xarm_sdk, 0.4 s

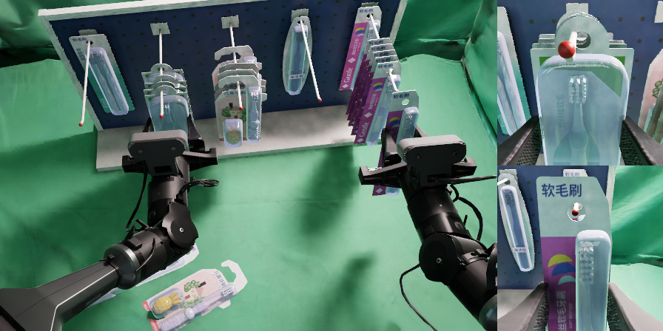R 403 -214 260, 97 10 -23, 10 -99 0, 40. L 450 146 231, 99 9 -10, 9 -100 -1, 56. Camera -8 4 908, 49 2 -87, 0 -100 -2
right.set_servo_cartesian([403.3, -214.0, 259.6, -179.3, -76.4, 5.1])
right.set_gripper_position(339)
left.set_servo_cartesian([449.6, 146.4, 231.0, -172.4, -84.1, -2.4])
left.set_gripper_position(481)

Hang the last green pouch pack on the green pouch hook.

right.set_servo_cartesian([403.3, -214.2, 259.4, -178.9, -76.5, 4.7])
right.set_gripper_position(243)
left.set_servo_cartesian([449.1, 149.7, 232.1, -176.7, -84.8, 2.9])
left.set_gripper_position(370)
